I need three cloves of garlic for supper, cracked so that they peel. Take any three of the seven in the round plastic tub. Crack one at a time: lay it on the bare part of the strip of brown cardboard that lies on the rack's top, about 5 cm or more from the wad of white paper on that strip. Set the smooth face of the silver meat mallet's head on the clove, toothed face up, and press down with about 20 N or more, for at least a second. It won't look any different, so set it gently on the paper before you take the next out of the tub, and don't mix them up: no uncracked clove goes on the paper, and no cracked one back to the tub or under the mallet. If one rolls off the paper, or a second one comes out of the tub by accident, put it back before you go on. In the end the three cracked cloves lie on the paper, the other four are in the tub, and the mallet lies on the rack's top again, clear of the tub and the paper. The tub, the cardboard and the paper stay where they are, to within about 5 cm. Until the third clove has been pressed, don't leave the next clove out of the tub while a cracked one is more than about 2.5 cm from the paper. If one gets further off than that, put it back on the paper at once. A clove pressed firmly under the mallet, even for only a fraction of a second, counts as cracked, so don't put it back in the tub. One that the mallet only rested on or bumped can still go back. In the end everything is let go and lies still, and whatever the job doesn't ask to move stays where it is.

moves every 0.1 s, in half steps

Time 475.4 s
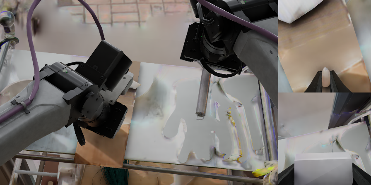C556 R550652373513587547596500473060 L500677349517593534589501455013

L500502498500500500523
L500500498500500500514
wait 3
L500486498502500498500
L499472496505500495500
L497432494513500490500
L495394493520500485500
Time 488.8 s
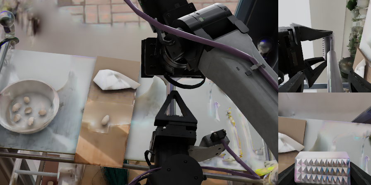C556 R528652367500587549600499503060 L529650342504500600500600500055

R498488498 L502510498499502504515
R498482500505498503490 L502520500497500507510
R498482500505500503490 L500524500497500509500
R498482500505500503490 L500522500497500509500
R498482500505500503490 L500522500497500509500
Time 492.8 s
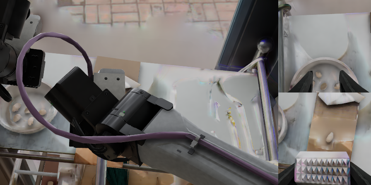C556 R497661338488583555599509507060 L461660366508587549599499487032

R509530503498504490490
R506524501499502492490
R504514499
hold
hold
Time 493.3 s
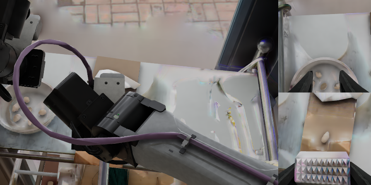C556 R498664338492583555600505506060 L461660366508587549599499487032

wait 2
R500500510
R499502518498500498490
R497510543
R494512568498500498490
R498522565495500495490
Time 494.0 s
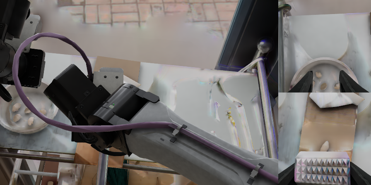C556 R498667345495583555600503503060 L461660366508587549599499487032

R496530553493496495490
R493532523491494493490
R493528505489492496490
R490520498490492498490
R491514497492494499490
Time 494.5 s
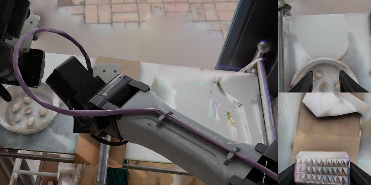C556 R498673351499585553600499503060 L461660366508587549599499487032

R493514497492494499490
R495514495492494499490
R504548475478494491490
R513584455463492485490
R532632420443490474490
R551680385421490464490
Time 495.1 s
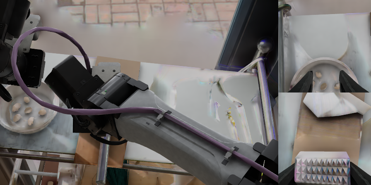C556 R498673351500585553600498503060 L461660366508587549599499487032

R571710355406490456490
R592742322387490447490
R588736324389492450490
R588724324391492452490
R588720326393492452490
R588720324393492452490
R588720326393492452490
R588720326393492452490
R588720326393492452490
R588718326393492452490
R588720326393492452490
R588720326393492452490
R588720326393492452490
R588720326393492452490
R588720326393492452490
R588718326393492452490
R588720326393492452490
R588720326393492452490
R561662369418492466490
R535604412445490482490
R515526451473492498490
R495458491500494512490
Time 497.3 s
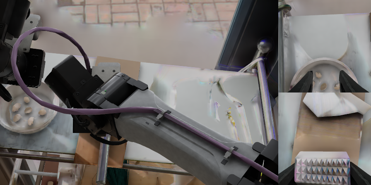C556 R498673351500585552600498503060 L461660366508586550599499487032

R498452488500494512490
R500444486500494512490
R504410487507494517490
R511378490516496522490
R556372511513496520490 L513500494500502500500
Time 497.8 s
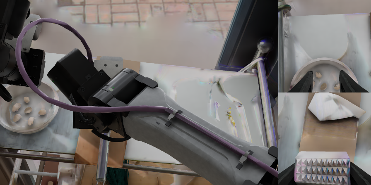C556 R498665350494583555600504504060 L461660366508586550599499487032

R600382533510496515490 L524500488500504500500
R642424557501496506490 L553500474500512500500
R662462568493494497490 L581500459500520500500
R655490563487490494490 L614500440500530500500
R644498555485484492490 L634500423500536500500
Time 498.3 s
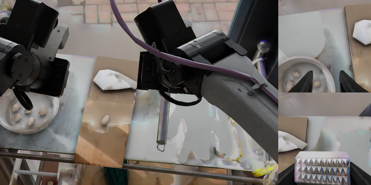C556 R530655364499584555600504497060 L476660361514587548597499474032

R618498540485480494490 L641510415498538500500
R596498534487478496490 L639516418496536503500
R550502523488480498490 L590546443491524505500
R517510516490480502490 L546580471483512511500
R486510504492482503490 L511592492482502513500
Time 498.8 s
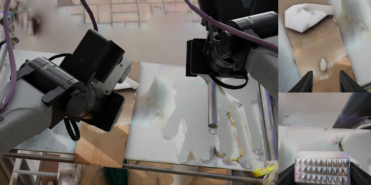C556 R550658372502587549600498499060 L500666348522589541589499454032

R479506497493484505490 L492588501482498513500
R481496497497488507490 L492558499487498510500
R483494497497490507490 L492536499491498507500
R484492498499492506490 L492524499495498505500
R484492498499492506490 L492518499495498505500
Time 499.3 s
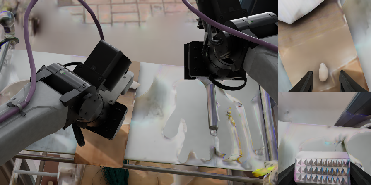C556 R549659371500588547600498503060 L500675348518592535589500454032

R488492500499494506490 L490514498497498505500
R490492500499496504490 L490514498497498505500
R494496499 L490514498497498505500
L490514498497498505500
R502504498 L490514498497498505500
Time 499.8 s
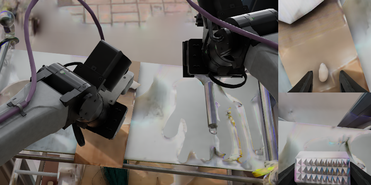C556 R547657372497588547600501505060 L500675348518592535589500454032

L490514498
L491510497
L491508497
L493506497
L495504497
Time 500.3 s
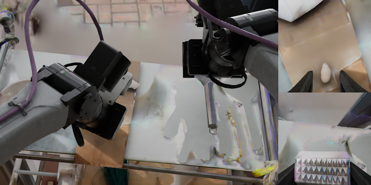C556 R547658371497589546600501505060 L499676348517592535589501455032

L497504496
L498504498
hold
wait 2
L500502498498500500476
L500502498498500500476
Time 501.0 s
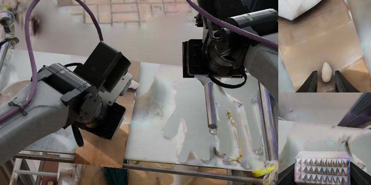C556 R547658371497589546600501505060 L499677348516593534589501455015

L500502498498500500487
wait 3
L500486500502500498500
L500474498505500495500
L500438498513500490500
L500402498518500485500
L504372540533484479500
L511350583548470472500
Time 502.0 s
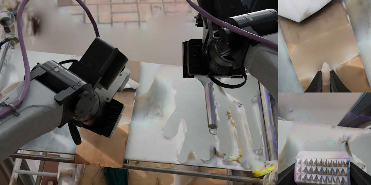C556 R547658371497589546600501505060 L498671349517591539591500458009

L519374637554452471500
L525406672557440473500
L523480648540448484500
L514546605520460497500
L504558552507476503500
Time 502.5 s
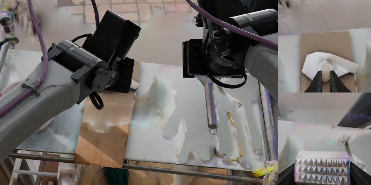C556 R547658371497589546600501505060 L501668373510580560599500484009

L505528532506486501500
L507492521510494496500
L509482519512496496500
L511484519510498496500
L511482519510498496500
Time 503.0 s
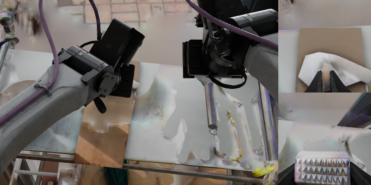C556 R548658371497589546600500505060 L501673374506581559599502487009

L511482517510498496500
L508482513510498496500
L508482513510498496500
L508482513510498496500
L508482511508500497500
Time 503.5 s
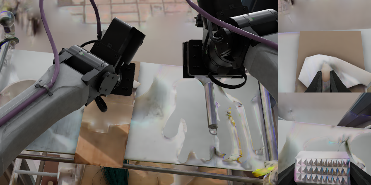C556 R548658371497589546600500505060 L501673375506580560599502488009

L507484509506500497500
L507488507
L507490505
L504494501
hold
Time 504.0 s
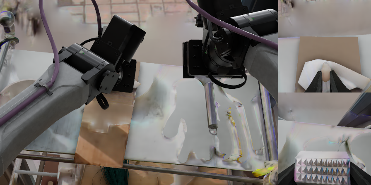C556 R548658371497589546600500505060 L502671376506578562599501488009

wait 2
L500512502
L500524502496500503500
L500524502
L500518500
L498506498498500502514
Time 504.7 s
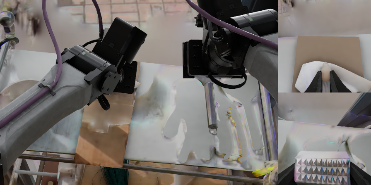C556 R548658371497589546600500505060 L502673377506578562599501489010

L497506496498500500514
L497506496498500500509
L497506496
L499506496
L499506496
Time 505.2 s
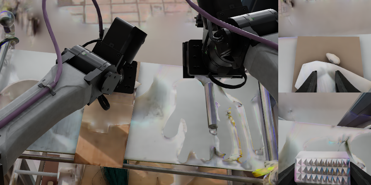C556 R548658371497589546600500505060 L502673377506578562599501489021

L499492496500502500500
L497478496502500498500
L493442491507502495500
L486406488513502490500
L440392463505508493500
L396380443499514494500
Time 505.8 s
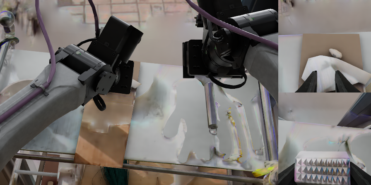C556 R548658371497589546600500505060 L498669374507579561599501488021

L353398426488520500500
L334428419481526505500
L338468410471532509500
L349498400461538512500
L398538417459536512500
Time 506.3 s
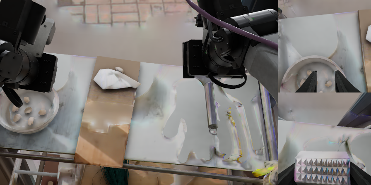C556 R548658371497589546600500505060 L464659363507586550598502481021

L439566433459530510500
L480568450466524505500
L505562465472520502500
L508546476480514499500
L507528479486512498500
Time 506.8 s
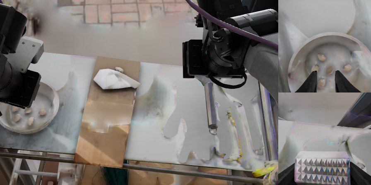C556 R548658371497589546600500505060 L458669358507594535596503473021

L507510481491508497500
L505502483495508497500
L503502483495506497500
L505502483495506497500
L504498487496506499500
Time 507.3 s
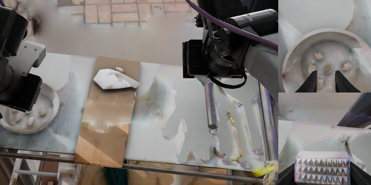C556 R548658371497589546600500505060 L459670356508594533596502471021

L502494490
L501492494
L500492498
L500490500
L500490502
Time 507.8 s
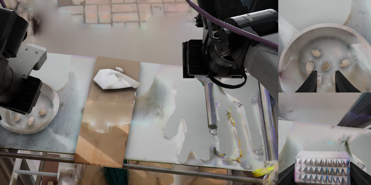C556 R548658371497589546600500505060 L459671355509595530595501469021

L498490502
L500490502
L500490502
L500492502
L500494502
L500496502
hold
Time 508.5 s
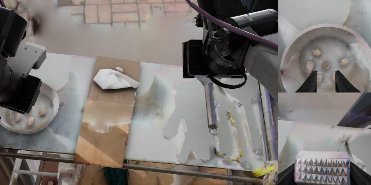C556 R548658371497589546600500505060 L459670355509595531595501469021

hold
R498506498504492501490
R497512494508486501490
R494524487515470504490
R487510484526456508490
R482508491532448511490
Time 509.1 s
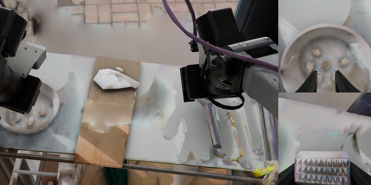C556 R548671366493590544598499518060 L459670355509595531595501469021

R478512503534448513490
R476512518526460512490
R475510522516472510490
R477496524511482508490
R481502521505488507490
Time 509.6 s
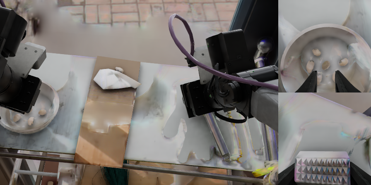C556 R547676366483586549594499534060 L459670355509595531595501469021

R488516512499492504490
R491522507496494503490
R491510507499496504490
R493502505499496504490
R492502503499496504517
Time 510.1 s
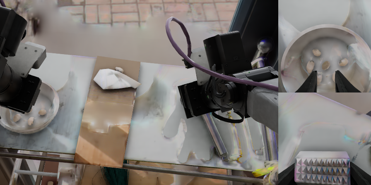C556 R546679367483586548593499536061 L459670355509595531595501469021

R492502501497496505517
R494502501497496505514
R494504501497496505500
R494502501
R496502499
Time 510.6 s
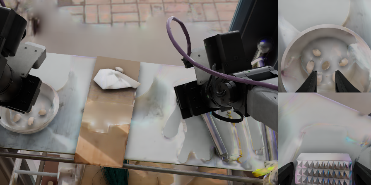C556 R546679367481586548593500537075 L459670355509595531595501469021

R498488498502498502500
R499478496504500501500
R501446496513500504500
R503414493519500505500
R482372499530488510500
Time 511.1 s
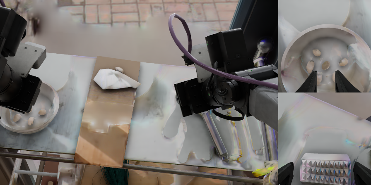C556 R545674367479584551593501538075 L459670355509595531595501469021

R462344502538476512500
R410374520536446511460
R367410531531420505460
R339458535522406501460
R329502531514400496472
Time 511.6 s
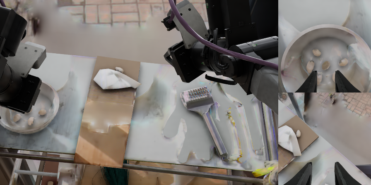C556 R527653376454569556574494567020 L459670355509595531595501469021

R369552514499424492480
R408574504489448492495
R450568490487470494500
R468550489487484496500
R481524485491490497500
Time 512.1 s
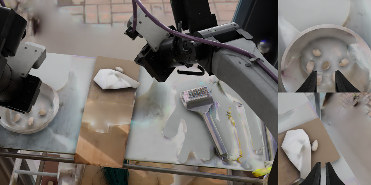C556 R513665380444573539553496584006 L459670355509595531595501469021

R484506488496494501500
R484500488
R486502486
R486502488
R486502488
R488502488
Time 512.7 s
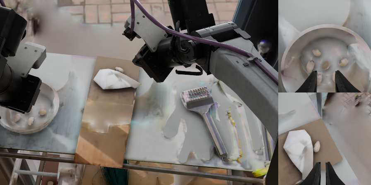C556 R512665380443573538552496585006 L459670355509595531595501469021

R493502491
R497502494
R502504498
R504502497
R502502498
R502502498
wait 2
R498510502498500498500
R495520505
R491538507493500497500
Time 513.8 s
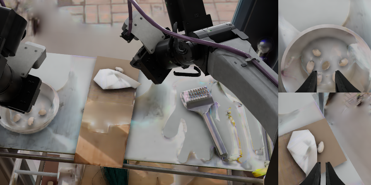C556 R511666379443574536551497586006 L459670355509595531595501469021

R486554512489500496500
R488558512489500496500
R490546512491500495500
R495528507
R495516509498502498500
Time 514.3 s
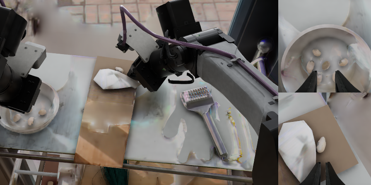C556 R510676379445578530550502586006 L459670355509595531595501469021

R496508511
R496508511
R495506509
R495502509
R495500509
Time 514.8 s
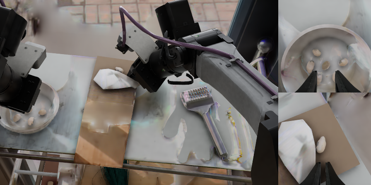C556 R510677379445578530550503586006 L459670355509595531595501469021

R495500509
R497500509
R499502506
R501502504
hold
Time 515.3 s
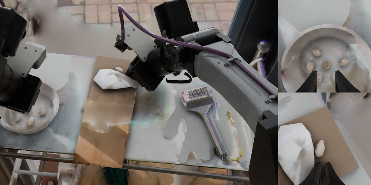C556 R509677380445578530551503586006 L459670355509595531595501469021

hold
hold
R502500502502500500511
R500500502502500500511
R500500500500500500506
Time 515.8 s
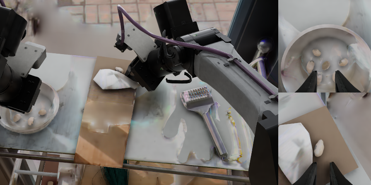C556 R509677380445578531551502586016 L459670355509595531595501469021

hold
hold
hold
R500500500500500500512
R500500500500500500512
R500500500500500500507
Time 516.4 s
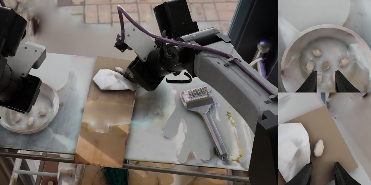C556 R509677380446578531551502586027 L459670355509595531595501469021

hold
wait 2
R494498503
R489498506
R481498509
R479500509
